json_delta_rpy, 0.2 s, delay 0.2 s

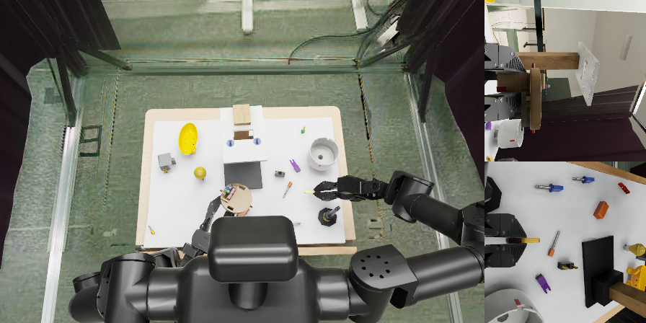R 333 -273 64, 14 60 -79, 99 -11 10, 9. L 284 51 173, 85 -49 18, -50 -87 -2, 28. Camera 3 16 1334, 34 -1 -94, -2 -100 1

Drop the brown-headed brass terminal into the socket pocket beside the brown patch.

{"right": {"position": {"x": 0.0, "y": 22.1, "z": 16.2}, "rotation": {"roll": -5.7, "pitch": -2.8, "yaw": 5.0}, "grip": 0.00}, "left": {"grip": 0.13}}
